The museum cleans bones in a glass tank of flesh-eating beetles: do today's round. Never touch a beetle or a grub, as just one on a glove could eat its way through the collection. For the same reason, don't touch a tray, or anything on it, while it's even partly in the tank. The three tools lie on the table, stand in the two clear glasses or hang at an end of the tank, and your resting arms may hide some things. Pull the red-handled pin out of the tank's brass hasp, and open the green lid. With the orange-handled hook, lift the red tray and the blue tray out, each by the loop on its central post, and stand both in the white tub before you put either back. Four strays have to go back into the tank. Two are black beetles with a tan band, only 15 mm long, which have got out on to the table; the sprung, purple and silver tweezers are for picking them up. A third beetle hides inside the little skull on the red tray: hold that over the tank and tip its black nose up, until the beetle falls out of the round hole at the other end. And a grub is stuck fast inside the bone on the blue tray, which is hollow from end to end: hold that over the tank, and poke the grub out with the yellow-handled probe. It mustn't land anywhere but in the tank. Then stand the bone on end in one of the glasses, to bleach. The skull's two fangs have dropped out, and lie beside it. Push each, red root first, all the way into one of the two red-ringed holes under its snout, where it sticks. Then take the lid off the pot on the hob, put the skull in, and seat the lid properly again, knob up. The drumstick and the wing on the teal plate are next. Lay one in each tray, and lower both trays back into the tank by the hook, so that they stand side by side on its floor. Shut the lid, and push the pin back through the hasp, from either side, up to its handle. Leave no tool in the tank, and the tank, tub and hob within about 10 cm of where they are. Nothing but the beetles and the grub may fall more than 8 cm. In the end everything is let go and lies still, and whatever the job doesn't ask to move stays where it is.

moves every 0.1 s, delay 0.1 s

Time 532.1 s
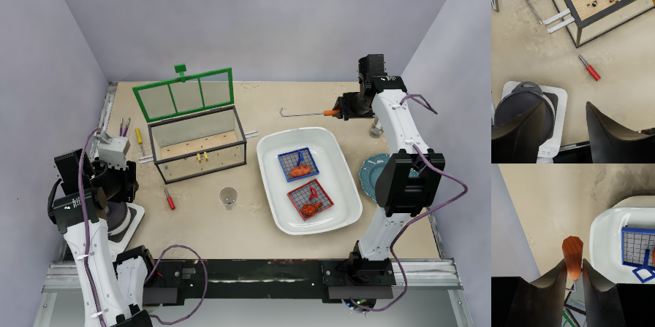C562 R574698400501590545507544411016 L424691338512570570598501482044

R513426451522463475490
R514429456523464474490
R513434459524464474490
R511447465523463474490
R509458470523463474490
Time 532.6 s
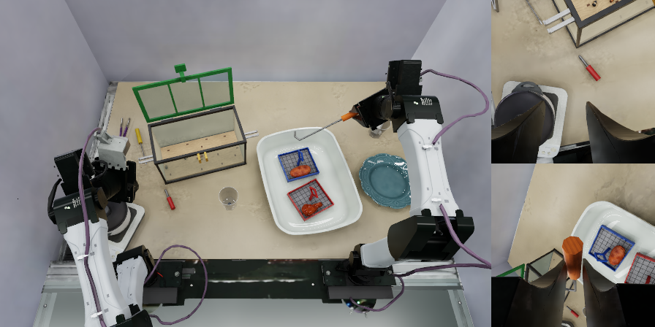C562 R577675384501576565549556434016 L424691338512570570598501482044

R508471478524462473490
R506478483525462473490
R505479487527461473490
R505477489528461473490
R504476489529460473490
